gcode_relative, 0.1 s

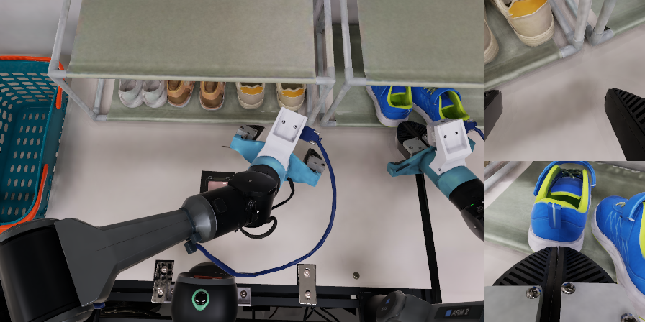R 364 -358 188, 82 24 -52, 32 -94 7, 0. L 317 -99 209, 60 -29 -75, -43 -90 0, 96. Camera 88 -18 846, 29 0 -96, 3 -100 0

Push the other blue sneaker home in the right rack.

T1 G91 G1 X0.3 Y0.0 Z-0.2
T2 G91 G1 X0.0 Y0.0 Z0.0 A0.0 B0.0 C0.0 S96.5
